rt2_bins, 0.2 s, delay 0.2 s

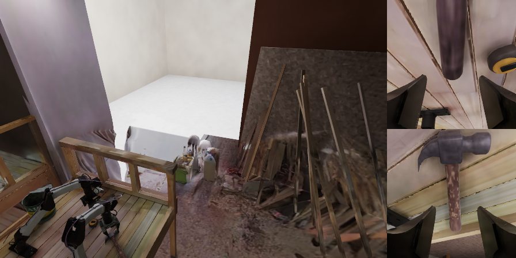R 271 -270 90, 3 2 -100, 86 -51 1, 61. L 392 72 86, 1 -2 -100, -23 -97 1, 75. Camera -380 -1108 1363, 84 30 -45, 34 -94 0

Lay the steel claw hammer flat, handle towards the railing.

0 126 125 113 128 128 126 80 127 128 119 128 128 128 37
